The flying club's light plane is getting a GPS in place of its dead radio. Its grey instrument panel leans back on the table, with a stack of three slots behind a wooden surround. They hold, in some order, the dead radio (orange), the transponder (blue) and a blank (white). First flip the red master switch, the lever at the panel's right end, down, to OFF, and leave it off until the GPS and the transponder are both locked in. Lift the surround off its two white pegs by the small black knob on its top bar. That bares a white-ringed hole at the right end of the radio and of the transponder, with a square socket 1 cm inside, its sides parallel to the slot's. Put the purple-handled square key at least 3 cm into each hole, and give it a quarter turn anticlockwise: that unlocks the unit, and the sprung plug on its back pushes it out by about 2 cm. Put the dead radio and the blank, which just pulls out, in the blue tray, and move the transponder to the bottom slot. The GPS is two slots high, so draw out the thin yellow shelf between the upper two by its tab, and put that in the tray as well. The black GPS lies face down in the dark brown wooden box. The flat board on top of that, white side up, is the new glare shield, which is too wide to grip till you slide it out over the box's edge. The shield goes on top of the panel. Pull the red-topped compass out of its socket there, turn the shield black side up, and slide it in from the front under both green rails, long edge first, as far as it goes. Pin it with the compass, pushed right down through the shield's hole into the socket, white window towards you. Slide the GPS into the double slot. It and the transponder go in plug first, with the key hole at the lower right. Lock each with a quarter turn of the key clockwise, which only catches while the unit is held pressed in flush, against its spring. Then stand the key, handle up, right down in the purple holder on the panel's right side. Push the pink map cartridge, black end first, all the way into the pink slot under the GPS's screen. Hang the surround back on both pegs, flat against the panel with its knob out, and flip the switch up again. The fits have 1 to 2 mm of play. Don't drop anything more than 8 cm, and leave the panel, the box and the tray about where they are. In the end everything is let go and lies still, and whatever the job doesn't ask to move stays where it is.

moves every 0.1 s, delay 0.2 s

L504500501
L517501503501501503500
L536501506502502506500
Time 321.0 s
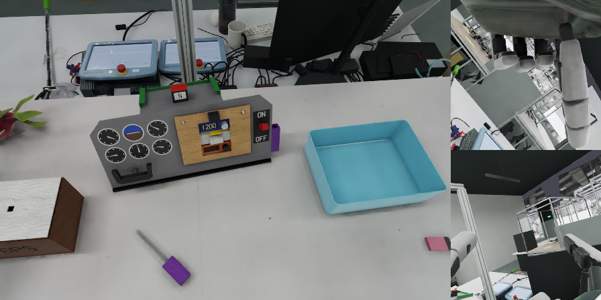C558 R683588387437460566560528575102 L337620392583520551461457581094

L559500509503504509500
L577501510504505511500
L593501509505506514500
L606501505507507516500
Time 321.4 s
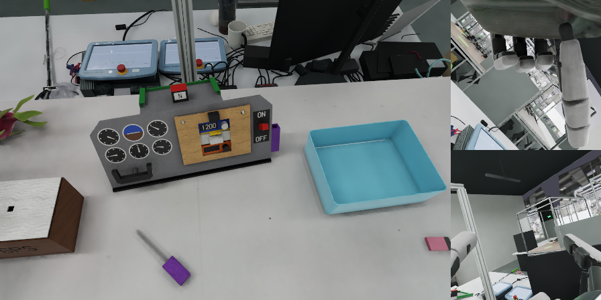C558 R683588387437460566560528575102 L347621393583525550465453581094

L616499500508507518500
L624498494509507519500
L628495486509507519500
L629492478510507519500
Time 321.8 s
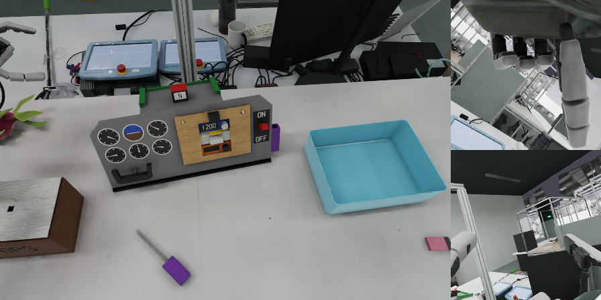C558 R683588387437460566560528575102 L388621396580539545484441579094

L628488470511506519500
L623484464511505519500
L616481457511505518500
L608477452511505517500
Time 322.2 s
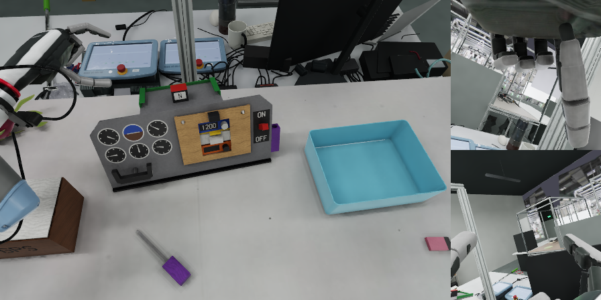C558 R683588387437460566560528575102 L433619388572553545506430572094

L597475449511504516500
L585472448511503515500
L573471448510502514500
L562470450510502512500
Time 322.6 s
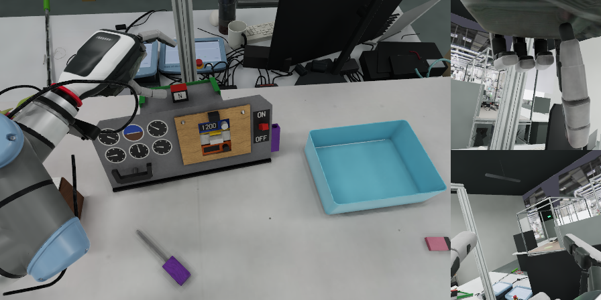C558 R683588387437460566560528575102 L471611372562561549526425561094

L551471454508501511500
L541473458507501509500
L532476464506500508500
L523480471505500506500
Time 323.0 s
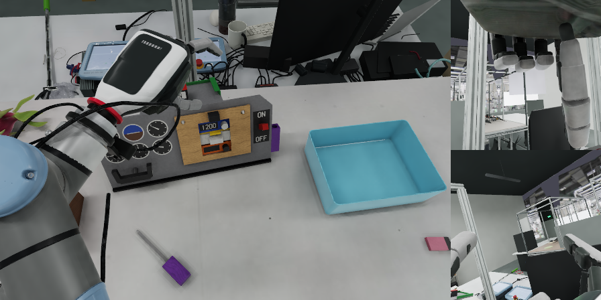C558 R683588387437460566560528575102 L490603356554564554538424553094

L516485479504500505500
L509490487502500503500
L505494494
L502497498
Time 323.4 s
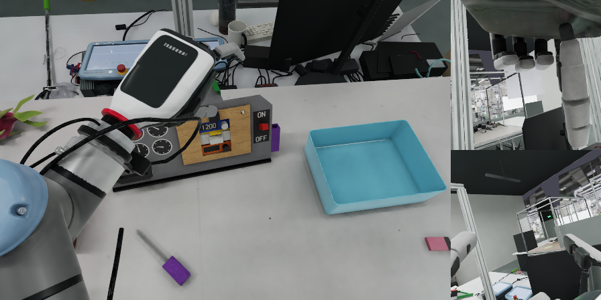C558 R683588387437460566560528575102 L500596345548566558545425548094

L501498499
hold
L501498499
hold
L501500501
L504506503502500503500
L508514506503500507500
L512523509505499512500
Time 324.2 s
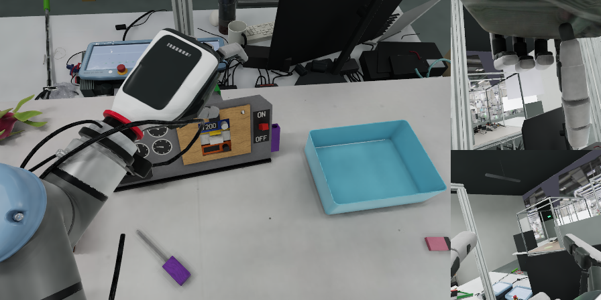C558 R683588387437460566560528575102 L501595344547566559546425547094

L516529512506499515500
L519535513508499518500
L521539515509499521500
L522542514510499523500
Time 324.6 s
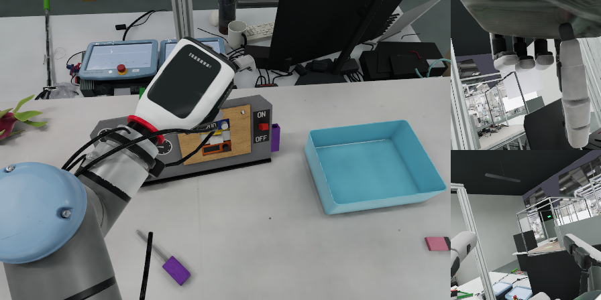C558 R683588387437460566560528575102 L505603348537568563556430543094

L522542515511499525500
L522543514512500526500
L522542513512500527500
L522540511512501526500
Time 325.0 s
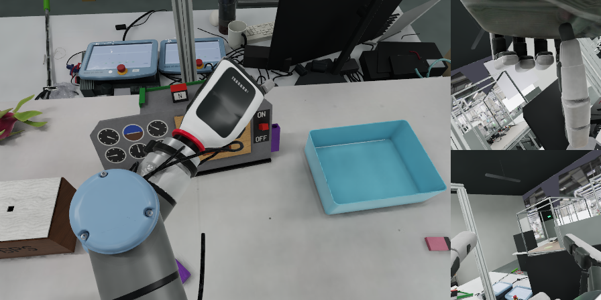C558 R683588387437460566560528575102 L512618353516567572575444536094

L521536509512501526500
L520533508513501525500
L519530506512501524500
L518527504512501522500
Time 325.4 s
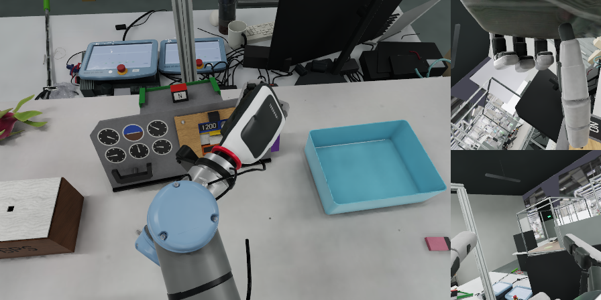C558 R683588387437460566560528575102 L520632357495558582590467529094

L516523502510502520500
L515519501509502517500
L512514500507501514500
L510510500506501510500
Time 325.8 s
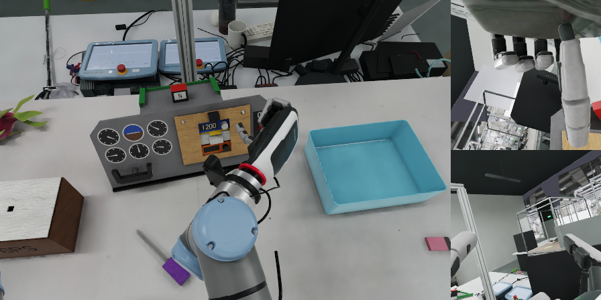C558 R683588387437460566560528575102 L525642358482543589596489524094

L506506500504501506500
L503502500
L502502500
L501501500
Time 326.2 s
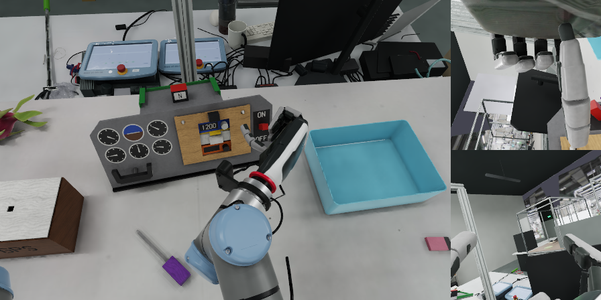C558 R683588387437460566560528575102 L528645359479534592597499523094

hold
hold
hold
L500503505500500500460
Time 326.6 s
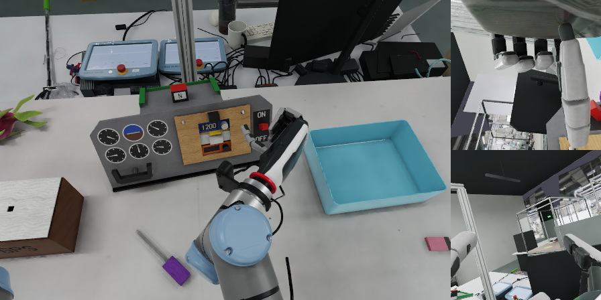C558 R683588387437460566560528575102 L528646359479534592597500522094

L500507509500500500460
L499509514500500500460
L497508515500500500460
L496507516500500500467
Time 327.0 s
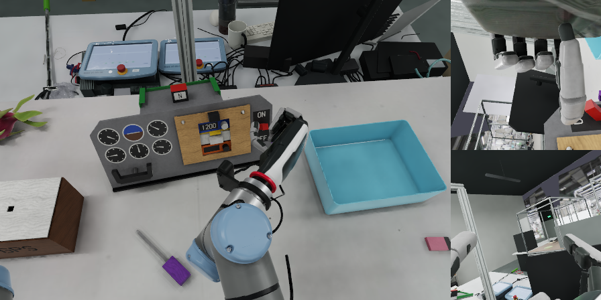C558 R683588388437460566560528575102 L529647360479534592598500522044

L496508516500500500493
L497505511
L497505511
L497506511
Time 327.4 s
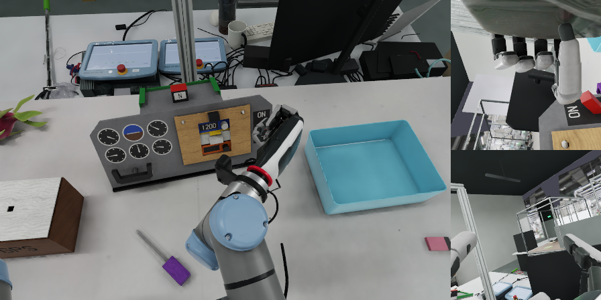C558 R683588388437460566560528575102 L528650365479534592598500522000

L496508514
L498511508
L499513504
L499513500
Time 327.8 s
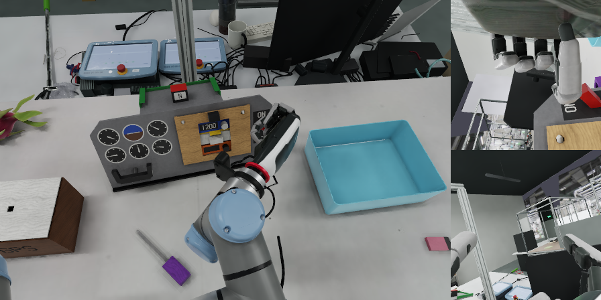C558 R683588387437460566560528575102 L527653368479534592598500522000

L500514497
L500515496
L499518495
L500500500
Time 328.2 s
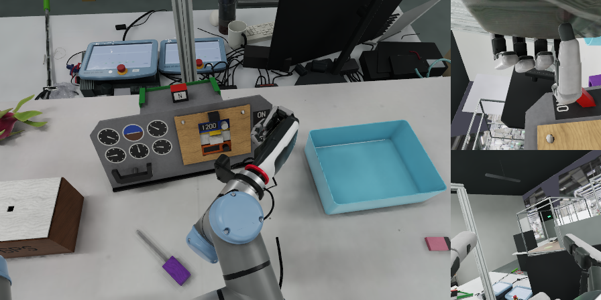C558 R683588387437460566560528575102 L528657368480534592598499522000

L500500500500500500500
hold
L500496500
L498501500
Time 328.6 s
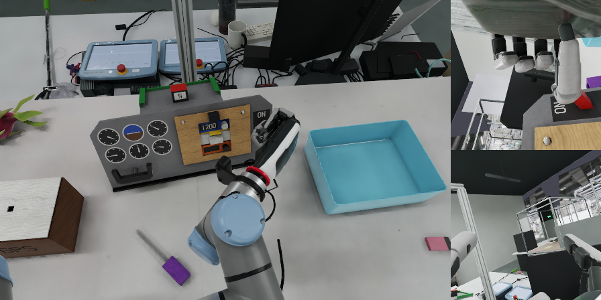C558 R683588387437460566560528575102 L528657368480534592598499522000

L498502500
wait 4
L498497503
L495491509500500501500
L493488511
L495489509
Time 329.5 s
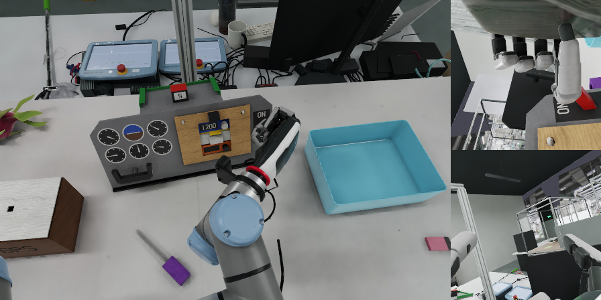C558 R683588387437460566560528575102 L528656368480534592598499522000

L500492503
L501496502
L501496502
L501497502
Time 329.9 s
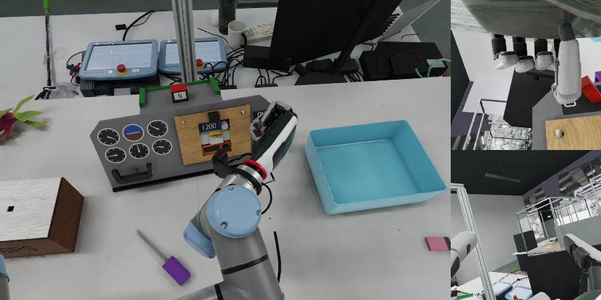C558 R683588387437460566560528575102 L526653370479534592598500522000

L501497501
L501498501
hold
hold
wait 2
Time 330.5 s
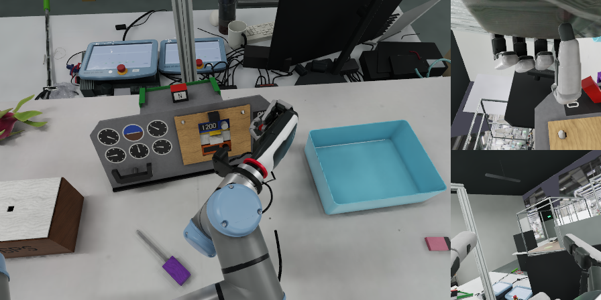C558 R683588387437460566560528575102 L526653371480534592598499522000

L500504500500499501540
L501507499500499501540
L501510498500500500532
L503511495499501499513
L501514494499501500508
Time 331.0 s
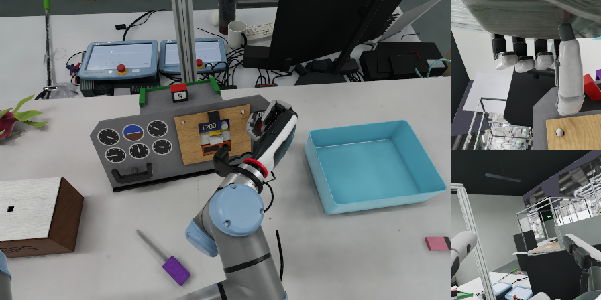C558 R683588387437460566560528575102 L526654371478534592597500523028

L501516493500500501505
L501515493500500500505
L500515494500500500505
L499515494499500500505
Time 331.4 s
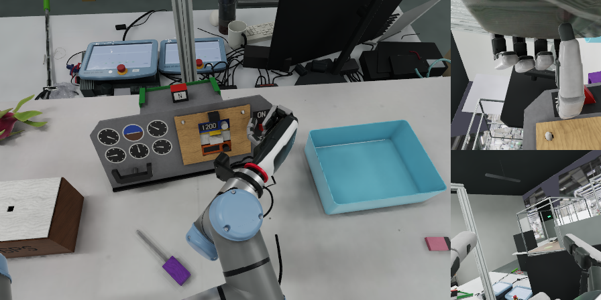C558 R683588387437460566560528575102 L527657370479534592598500522035

L500516494500500501505
L500512495500500500505
L500511495500500500505
L499511495500500500505
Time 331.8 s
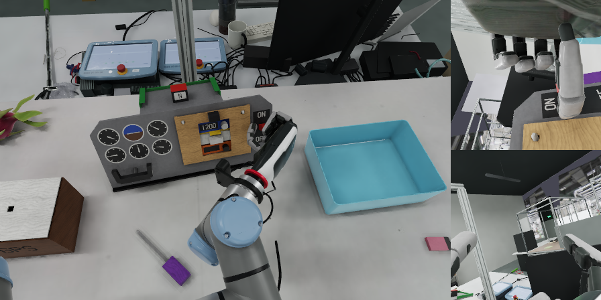C558 R683588387437460566560528575102 L527661368479534592597500522035

L500511495500500500505
L499508497500500501505
L499505498499500501505
L499498496499500501505
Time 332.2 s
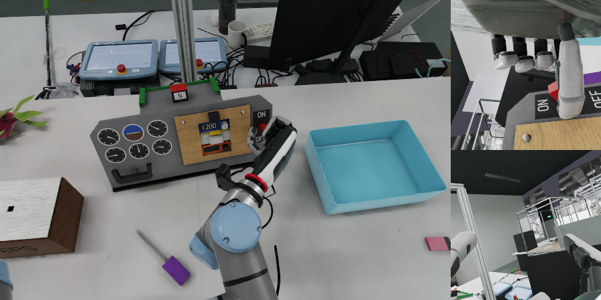C558 R683588387437460566560528575102 L528664367479534592597499522035

L501490495
L502487495
L501489495
L500489495
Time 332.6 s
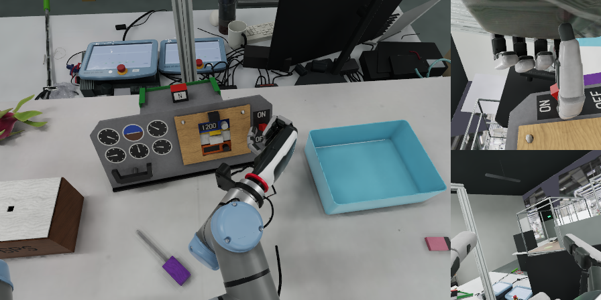C558 R683588387437460566560528575102 L528662367479534592597500522035

L500490495
L500496496
L499501498
L499503498
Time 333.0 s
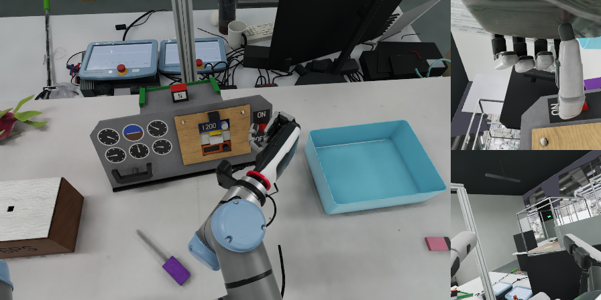C558 R683588387437460566560528575102 L528657366479534592597500522035

L500503498
L500502498
L500502498
L499502498
L499501499
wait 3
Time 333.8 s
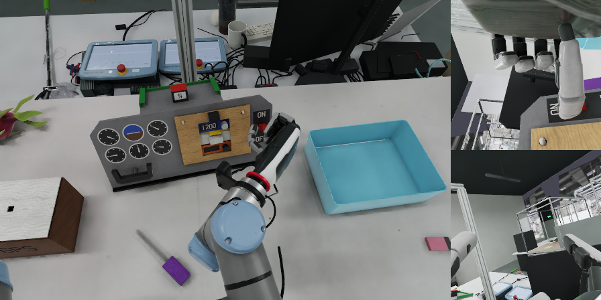C558 R683588387437460566560528575102 L528658365479534592597500522035

L499495506
L497485516
L495480521
L497484516
L499493506
L501496502
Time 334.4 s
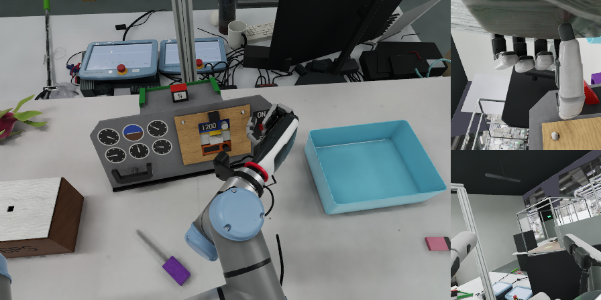C558 R683588387437460566560528575102 L527655369479534592597501522035

L500497502
L500497502
L501497502
L501498501
hold
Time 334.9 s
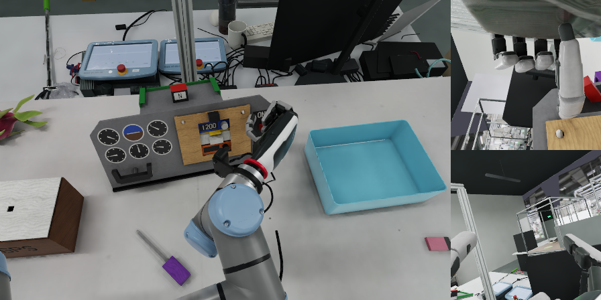C558 R683588387437460566560528575102 L526653370479534592597501522036

hold
hold
L499500500500500500460
L499500500500500500460
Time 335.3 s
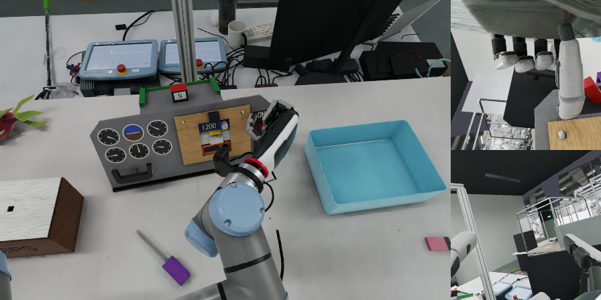C558 R683588387437460566560528575102 L527653370479534592597500522036

L499500500500500500487
L499501500
hold
hold
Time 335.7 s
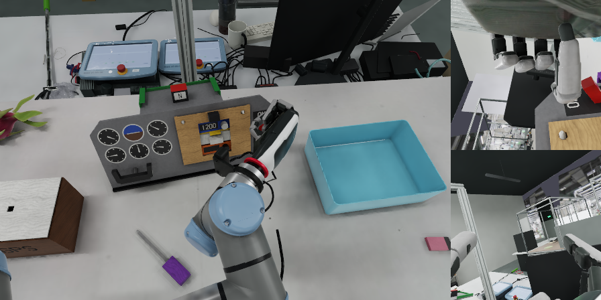C558 R683588387437460566560528575102 L527653370479534592597500522000

L500504500
L501508500
L501511498
L501512496
L502513494
L502514494
L502514494
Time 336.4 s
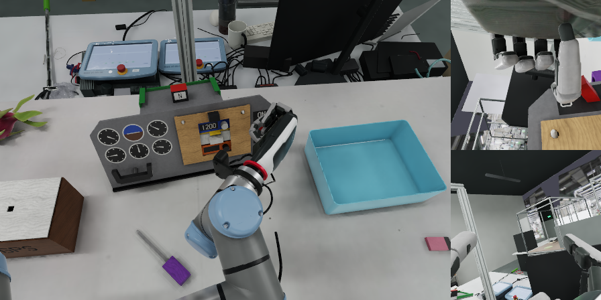C558 R683588387437460566560528575102 L526656370479534592597500522000

L502514494
L501515494
L501514494
L501510495
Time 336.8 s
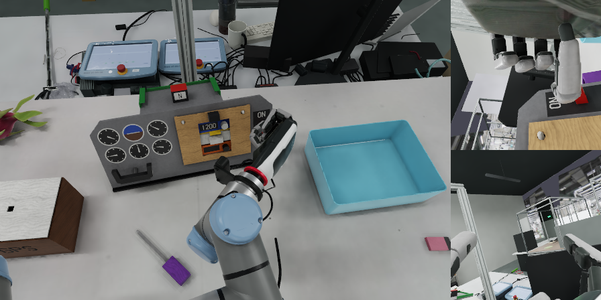C558 R683588387437460566560528575102 L527660369479534592597500522000

L501510496
L501510496
L501510495
L501507496
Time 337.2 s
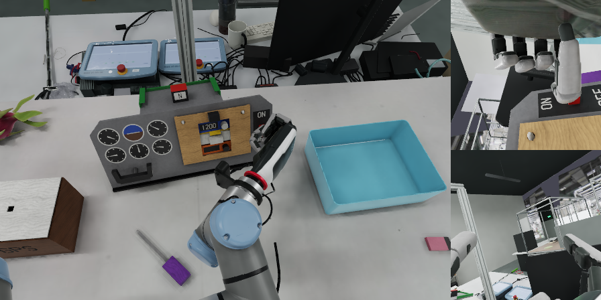C558 R683588387437460566560528575102 L527663368479534592597500522000

L501505497
L501498496500500500523
L501491495500500500523
L501489495500500500516
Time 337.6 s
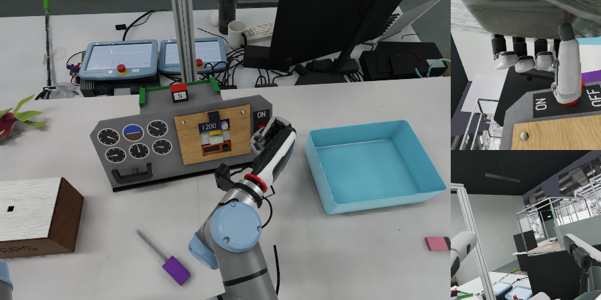C558 R683588387437460566560528575102 L527664367479534592597500522001

L502489495500500500528
L502488495500500500527
L502488495500500500516
L501495496500500500506
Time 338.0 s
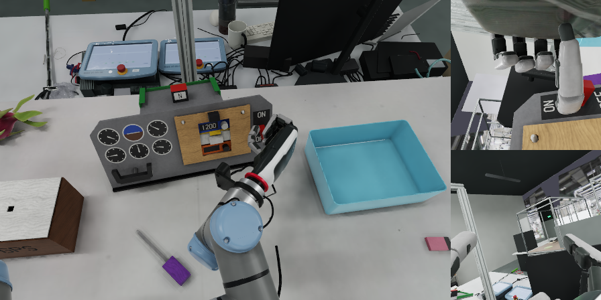C558 R683588387437460566560528575102 L527660366479534592597500522029

L501500497500500500505
L501502498500500500505
L501501498500500500505
L501501498500500500505
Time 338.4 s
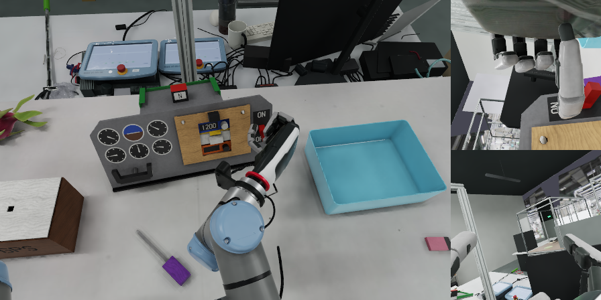C558 R683588387437460566560528575102 L527658366479534592597500523035

L501501498500500500505
L501500499500500500505
L501500500500500500505
L500500500500500500505
L500500500500500500505
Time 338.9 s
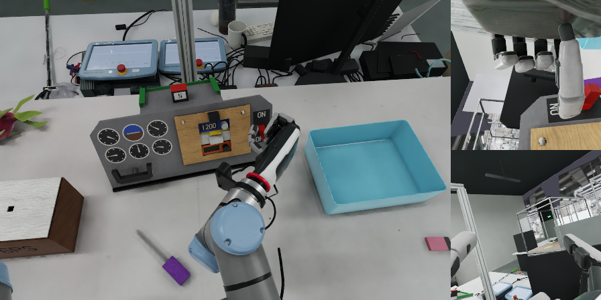C558 R683588387437460566560528575102 L528658365479534592597500523035

L500499500500500500505
L500499500500500500505
L494493492499498500505
L479478473499494500505
L463465456498491500505
L461468458499491500505
L477483477499495500505
L492497493500498500505
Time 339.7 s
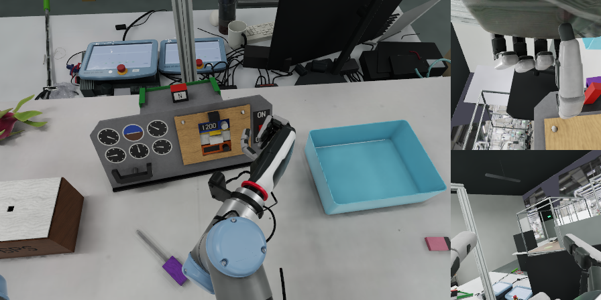C558 R683588387437460566560528575102 L522651357474535590596500528035

L499501500500500500505
L499501500500500500505
L499501500500500500505
L487501506500502500505
L459499518501506500505
L431494527501510501505
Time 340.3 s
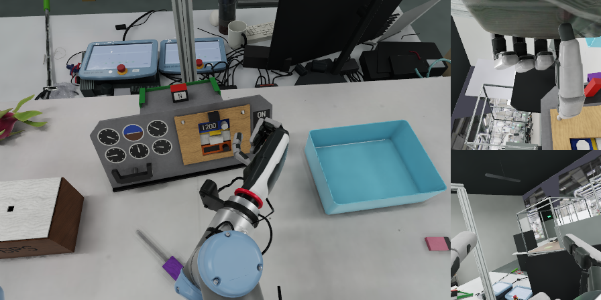C558 R683588387437460566560528575102 L516647351470535589595500532035

L433492524501509501505
L461495512501505501505
L489499504501501500505
L499499501501500500505
